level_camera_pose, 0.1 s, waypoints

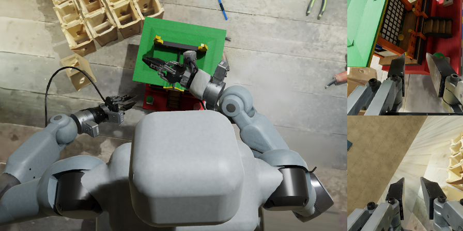R -79 1073 353, -87 14 47, 40 75 52, 22. L -147 1352 291, 74 50 46, 5 64 -77, 27. Camera 1544, 0 99 17, 100 0 0
R480768338413514547540575552022 L463838323574550546505564423027

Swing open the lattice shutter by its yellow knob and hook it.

R470758340414514548540578548021 L467842326570554546479578441026
